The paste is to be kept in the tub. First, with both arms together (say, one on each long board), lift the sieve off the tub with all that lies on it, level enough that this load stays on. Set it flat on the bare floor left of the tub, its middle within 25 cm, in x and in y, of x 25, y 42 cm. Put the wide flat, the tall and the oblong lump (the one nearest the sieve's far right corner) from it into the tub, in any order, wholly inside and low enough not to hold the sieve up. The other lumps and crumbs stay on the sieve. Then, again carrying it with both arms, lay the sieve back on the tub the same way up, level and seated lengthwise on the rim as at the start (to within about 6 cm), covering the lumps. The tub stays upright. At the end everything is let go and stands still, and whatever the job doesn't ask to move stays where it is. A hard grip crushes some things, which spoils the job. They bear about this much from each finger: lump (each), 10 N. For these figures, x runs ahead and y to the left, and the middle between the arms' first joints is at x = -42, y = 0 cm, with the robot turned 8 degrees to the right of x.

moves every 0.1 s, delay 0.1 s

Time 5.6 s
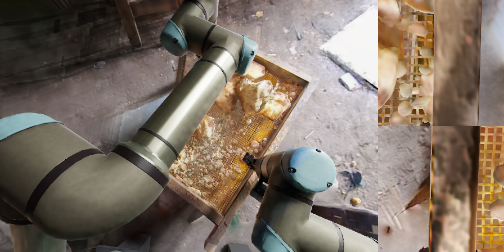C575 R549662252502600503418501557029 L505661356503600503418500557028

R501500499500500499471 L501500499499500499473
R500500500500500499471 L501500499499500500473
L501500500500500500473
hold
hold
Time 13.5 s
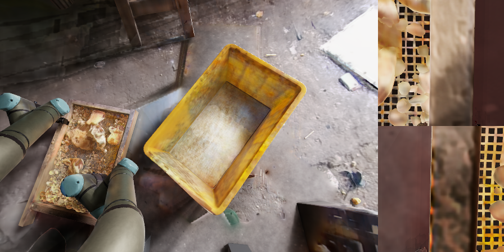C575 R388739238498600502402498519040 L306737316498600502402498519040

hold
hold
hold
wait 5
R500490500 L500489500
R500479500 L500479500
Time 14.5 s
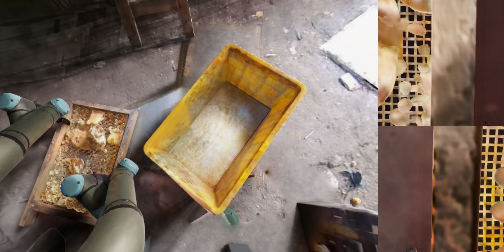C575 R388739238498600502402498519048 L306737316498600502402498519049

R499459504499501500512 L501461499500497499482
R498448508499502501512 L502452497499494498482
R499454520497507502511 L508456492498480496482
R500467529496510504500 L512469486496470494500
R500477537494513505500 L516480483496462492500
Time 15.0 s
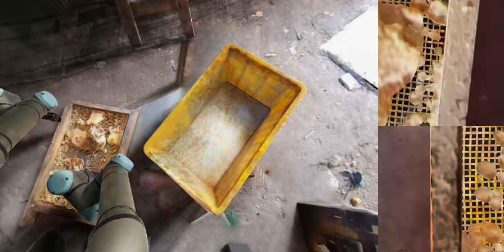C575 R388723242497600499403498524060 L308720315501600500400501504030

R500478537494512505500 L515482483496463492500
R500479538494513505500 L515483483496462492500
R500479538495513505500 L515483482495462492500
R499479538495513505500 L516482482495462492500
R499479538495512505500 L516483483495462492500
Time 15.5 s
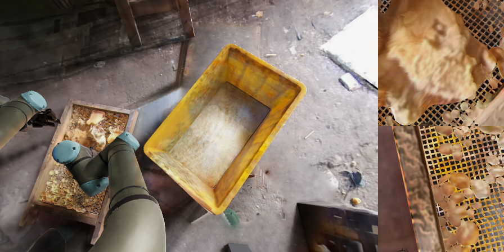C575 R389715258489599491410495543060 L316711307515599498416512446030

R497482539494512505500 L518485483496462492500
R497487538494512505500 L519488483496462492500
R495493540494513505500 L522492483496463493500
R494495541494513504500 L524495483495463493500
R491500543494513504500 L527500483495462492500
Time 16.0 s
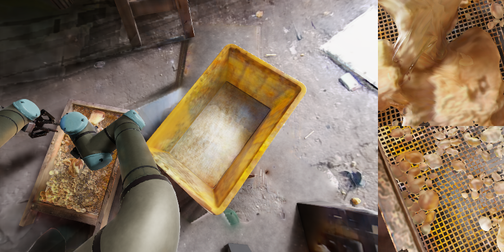C575 R387709275480597484421493561060 L325706300527596504463514408030

R490502544494512504500 L529502483496462492500
R489506544494512505500 L530504483496462492500
R489506545494512505500 L531504482496463492500
R489506543494512505500 L530505484496464492500
R490505542494512504500 L529504484496465493500
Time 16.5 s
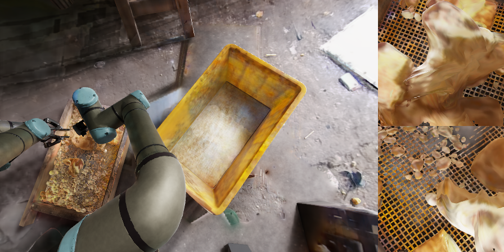C575 R381711295470593479435495576060 L339707292533593517524509403030

R492504532496509503500 L523503488496473495500
R494502525497507502500 L518502490497480496500
R497501512499503501500 L508502496499490498500
R499500506 L503501498500495499500
hold
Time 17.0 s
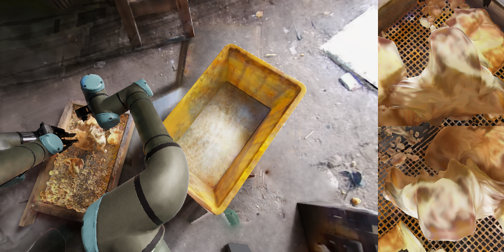C575 R378712306464591478444498583060 L347708288532592524556502417030

hold
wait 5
R497506499 L502508501
R495513498 L504516502
R492523496 L506524503
R492528495499500501500 L506527504
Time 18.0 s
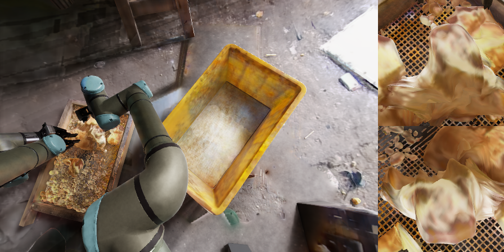C575 R377715306464591479444497583060 L348712288532592524556502417030

R492529495 L506529505
R492529495 L506529505
R493525495 L505524505
R494522496 L504520504
R495515497 L503513504
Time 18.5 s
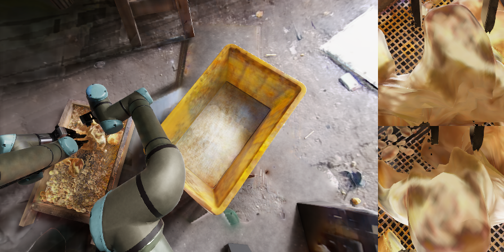C575 R373726304463590478444497583060 L351724290532591524556502417030

R496512498 L503510503
R496507497 L503505503
R496505497 L504503503
R497503497 L503500502
R499503499
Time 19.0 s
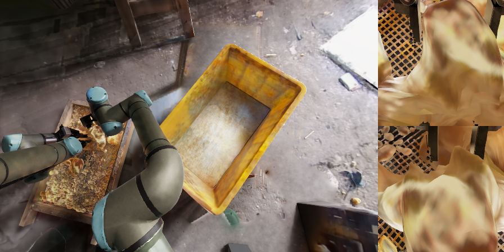C575 R371729303463590478444497583060 L352727291532591524556502417030

R500503499
R500503499
R500502499
R500502499
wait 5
R499500499 L500500501
hold
R498500499
R498500499 L500500501
hold
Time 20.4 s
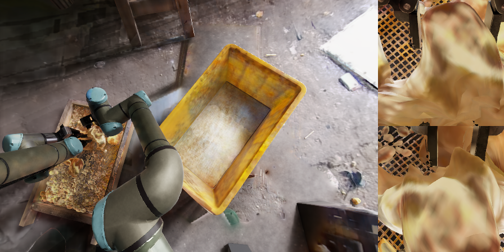C575 R371730303463590478444497583060 L352727291532592524556502417030

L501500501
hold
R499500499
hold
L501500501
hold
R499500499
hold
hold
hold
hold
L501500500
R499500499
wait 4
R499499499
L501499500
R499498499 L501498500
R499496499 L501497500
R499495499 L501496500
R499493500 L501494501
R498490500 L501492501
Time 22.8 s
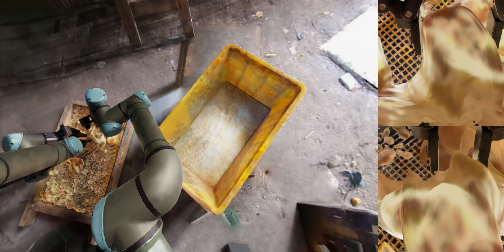C575 R370730302463590478444498583060 L353726291532592524556502417031

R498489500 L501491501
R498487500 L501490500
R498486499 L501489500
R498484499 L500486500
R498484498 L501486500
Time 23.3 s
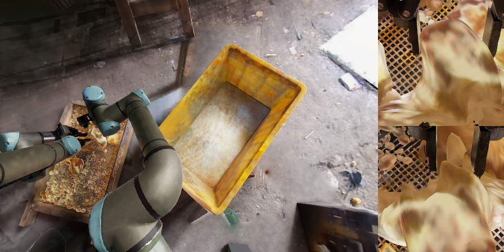C575 R370725302463590478444497583060 L353722292532592524556502417031

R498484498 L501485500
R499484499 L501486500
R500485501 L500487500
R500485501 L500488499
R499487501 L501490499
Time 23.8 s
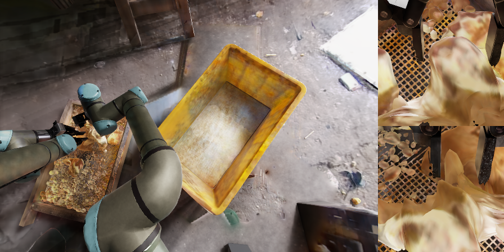C575 R370720302463590478444498583060 L353716292532592525556503417031

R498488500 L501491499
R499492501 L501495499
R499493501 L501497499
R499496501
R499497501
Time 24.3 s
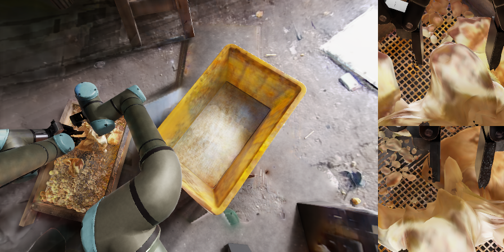C575 R369717301463590477444498583060 L353714292532592525556503417031

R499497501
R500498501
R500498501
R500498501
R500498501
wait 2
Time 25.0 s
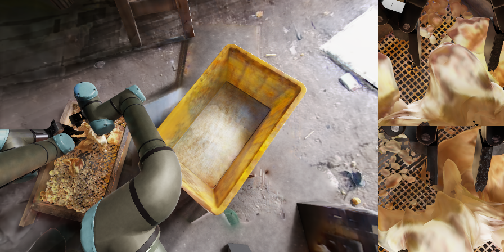C575 R369716301463590478444498583060 L353713292532592524556502417031

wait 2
R504500503 L496500498
R508500505 L491500496
R513495508 L488494494
R515490508 L488487495
R518487509 L488484494
R520489510 L488487493500501500500
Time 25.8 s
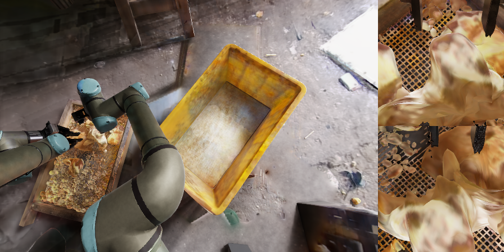C575 R373714304463590478444497583060 L350711289532592524556502417031

R513494507 L492493496
R506497503 L496497499
hold
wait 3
R497508498500498499500 L502507501501498500500
R495516497500496499500 L505514501501496500500
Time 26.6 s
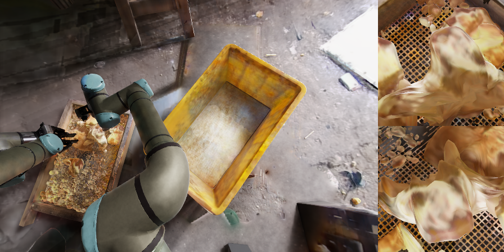C575 R378711306463590478444497583060 L347708288532592524556502417031

R493526496500494499500 L509524499500493499500
R493530495500493500500 L511528498499493499500
R492532495500492500500 L511530497499492499500
R492532494500492499500 L511530497500492500500
R493528495500495499500 L509526499500494500500
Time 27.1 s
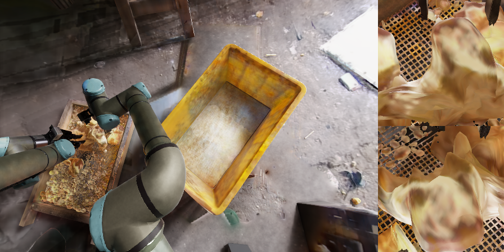C575 R374723305466591474435497576060 L351720288529591529565503424031

R495523495 L507522500
R496516496 L505515501
R497513496 L504511501
R496508497 L504506502
R496505496 L504504502
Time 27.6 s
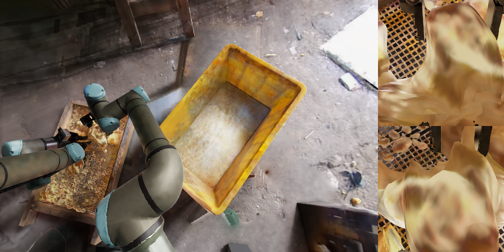C575 R372729303467591474433497575060 L353726288529591529567503426031

R497503497 L502502502
R500503497
R500503499
R501503499
hold
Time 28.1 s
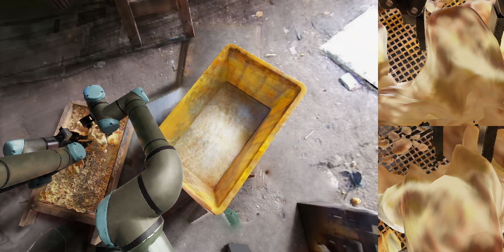C575 R371730303467591474433497575060 L353726289529591529567503426031

R501502499
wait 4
R499501499 L501500500
hold
R498500499
R498500499
R498500498 L501500500
R498500498
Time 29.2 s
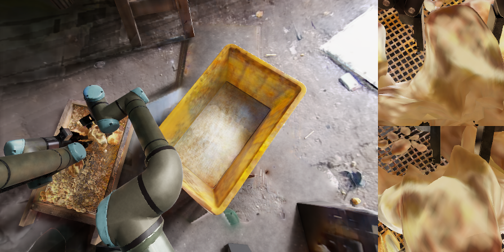C575 R371730302467591474434498575060 L354727289529591529567503426031

R498500498
R498500498 L501500500
R498500498
L501500501
hold
hold
hold
R499500499
hold
hold
R499499499 L501500501
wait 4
R499499499
R498499499
R499499499
R499499499
hold
R499499498
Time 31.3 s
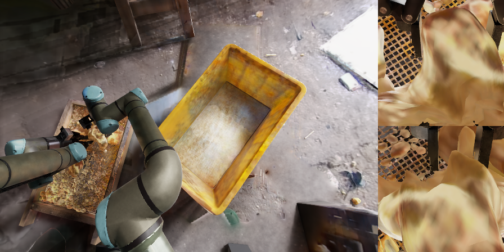C575 R370730302467591474434498575060 L354727289529591529567503426031

R499499498
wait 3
R499499499 L500499501
R499498498
R499497498 L500498501
R499496499 L500497501
R498494499 L500495501
R498492499 L500493502
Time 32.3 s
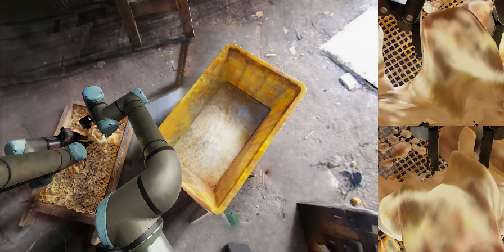C575 R371730302468591474434498575060 L354727289529591529567502426031

R498490500 L500490502
R498489499 L500490502
R498488499 L500488502
R498486499 L500487502
R498484499 L500485502
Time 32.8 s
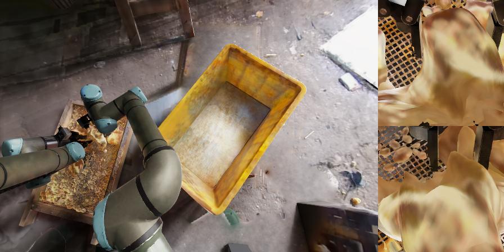C575 R370727302468591474434498575060 L355723289529591529567502426031

R498483499 L500485502
R498483499 L500484502
R498483499 L500484502
R498484499 L500485502
R498485499 L499486502
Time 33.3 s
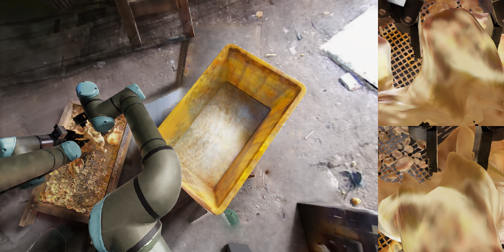C575 R370720302468591474434498575060 L355717289529591529567502426031

R498487499 L500488502
R498488499 L500489502
R498492498 L500493501
R498494498 L500495502
R498497498 L500498502
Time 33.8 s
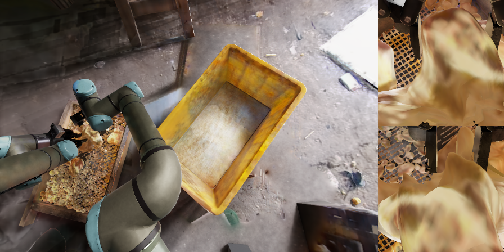C575 R370717302468591474434498575060 L355714289529591529567502426031

R498497499 L499497502
R498497499 L499497502
R498497499 L499497502
R498497499 L499498502
R498497499 L499498502
R498497499 L499497502
R498497499 L499497502
R498497499 L499497502
R498497499 L499498502
R499496499 L500497503
R500495499 L501496503
R501494499 L502495503501501500500
R502494499499501500500 L503494503501502500500
R505492499499503500500 L505493504500503500500
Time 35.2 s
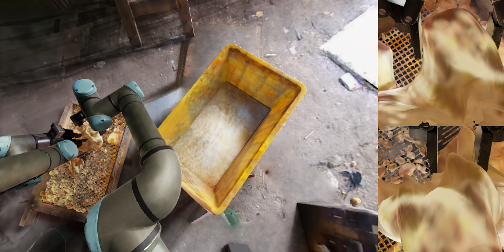C575 R371717302468591474434498575060 L355713289529591529567502426031

R507491499499504500500 L507491505500504499500
R509489500500504500500 L508490506500505499500
R509488500500504500500 L508489506501505499500
R512486500500506499500 L511487507501506500500
R514485500500507499500 L512485507501506499500
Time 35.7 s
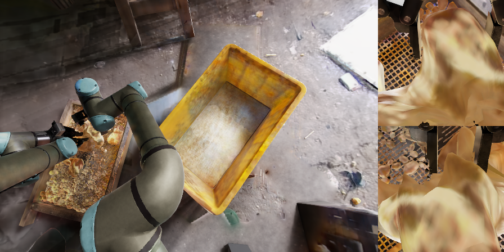C575 R375713302467591475439499579060 L359710290532591526561501421031

R516484501499507499500 L514484508500508499500
R516483501499507500500 L515484508500508499500
R517483501499508499500 L516483509500508499500
R517482500500508499500 L516483508501508499500
R517482500500508499500 L516483509500508499500
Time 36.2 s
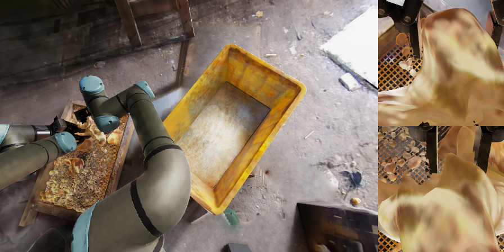C575 R383708302466591478448501586060 L365705293536591521552499415031

R518482500500508499500 L517483509501509499500
R519481500499508499500 L517482509500508499500
R519481501499508499500 L518481508501508499500
R519481501500508500500 L518481509500508499500
R518481501500508500500 L518481509500508499500
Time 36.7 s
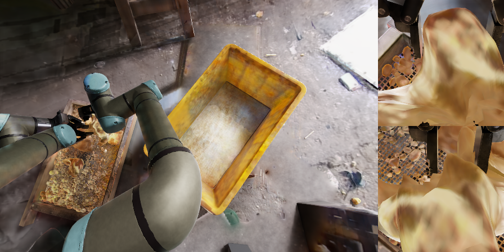C575 R391701302465592481460503592060 L373698295540590515541497409031

R519480501500507500500 L518482508500508499500
R518480501499507499500 L519481508501507499500
R518481501500506499500 L519482508501507499500
R518481501500506499500 L519481508500507499500
R518481501500506500500 L519481507500506499500
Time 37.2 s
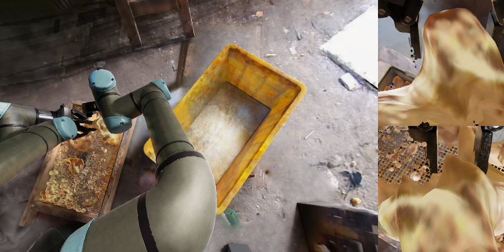C575 R401693303465592485471504596060 L382690298543590509529496404031

R518480501500506500500 L519481508500506499500
R518481501500506500500 L518481507501506500500
R517480501500505500500 L518481508500506500500
R517481501500505500500 L518481507501505500500
R518481502500505500500 L519482507500505499500
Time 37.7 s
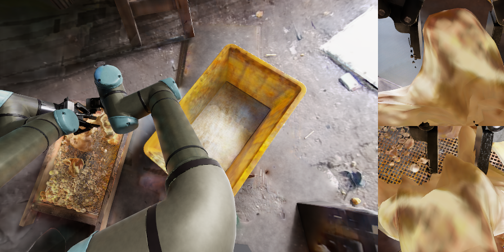C575 R409686304464593488479505598060 L389683301544590505521495402031

R518481502500505500500 L519481506501505499500
R517480502500504500500 L519481506500505499500
R517480502500504500500 L519481506500504500500
R517480502500504500500 L519481507500504500500
R518481501500504500500 L519481506500504500500
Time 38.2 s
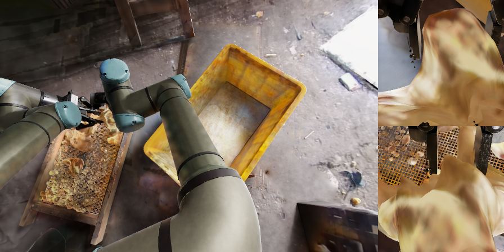C575 R417679305464593490486506599060 L397676303545589501514494401031

R517481501500504500500 L518481506501504500500
R518481501500504500500 L519481506501504500500
R517481502500504501500 L518480506501504500500
R518481502500503501500 L519480506500504500500
R517481502500503501500 L518481506500504500500
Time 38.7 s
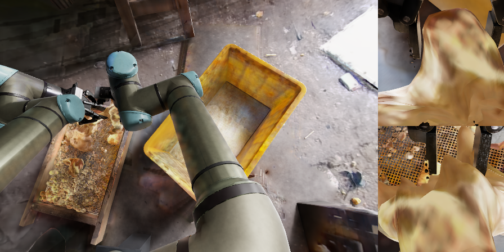C575 R425671306463593492493506600060 L405669305545589498508494400031

R517480502500503500500 L519481506500503500500
R517480501500504500500 L518481506500503500500
R517480501500504500500 L519481506500504499500
R518481501500504500500 L519481506501504499500
R517481502500504500500 L519481505501504499500
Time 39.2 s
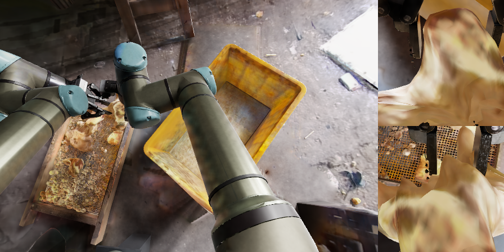C575 R433663307463593493498506600060 L413661308545589495502493400031

R518481502500504500500 L519480505501504500500
R518481502500504500500 L520481506500504500500
R518482502500503500500 L520481506500504500500
R518482501500503500500 L520482505500503500500
R518482501500503500500 L520482505500503500500
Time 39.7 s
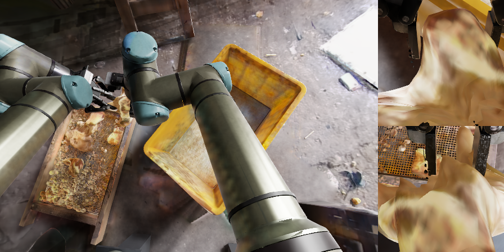C575 R442656308463593495504507600060 L422654310545589492496493400031

R519483502500503500500 L520483505500503500500
R518483502500503501500 L520483506500504500500
R519484502500503501500 L521483505501503500500
R519484502500503501500 L521484505501503500500
R517486502 L519486505
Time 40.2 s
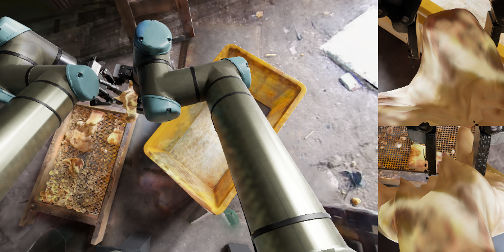C575 R450650310463593496509508599060 L431647312544589490491493401031

R515488502500502500500 L517488505500502500500
R511490501 L514490503
R512491501 L514491503500502500500
R512492501500501501500 L514491503
R514491502 L516491504501502500500
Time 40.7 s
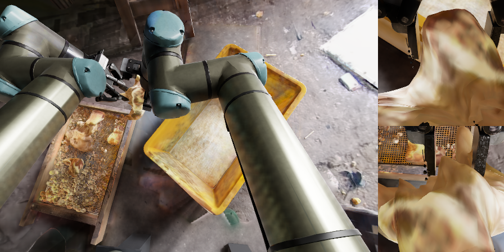C575 R457646311463593497512508599060 L438643314544589488489493401031

R514491501500502501500 L515492504
R514491502 L516492504500502500500
R513491502 L515490504
R513492502501501500500 L516491504
R512491502 L514493503501501500500
